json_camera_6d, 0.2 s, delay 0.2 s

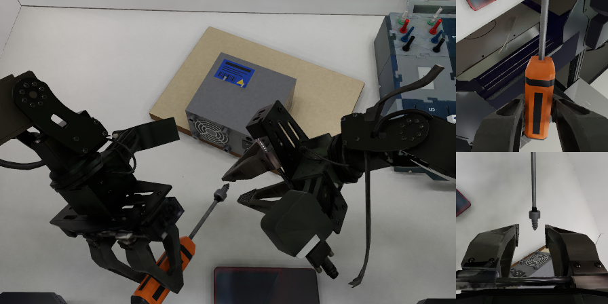R 19 39 468, -70 23 68, -55 -77 -30, 29. L -69 125 395, 47 78 41, 74 -10 -66, 24. Camera 677, -4 -44 -89
{"right": {"position": [0.019, 0.039, 0.468], "rotation": [-0.454, 0.588, -0.670, -0.555, -0.775, -0.303], "gripper": 0.029}, "left": {"position": [-0.069, 0.125, 0.395], "rotation": [0.478, -0.612, 0.630, 0.743, -0.100, -0.661], "gripper": 0.024}}

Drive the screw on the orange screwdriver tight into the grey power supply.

{"right": {"position": [0.017, -0.007, 0.482], "rotation": [-0.388, 0.589, -0.709, -0.656, -0.717, -0.237], "gripper": 0.030}, "left": {"position": [-0.061, 0.123, 0.454], "rotation": [0.476, -0.682, 0.556, 0.704, -0.084, -0.705], "gripper": 0.000}}
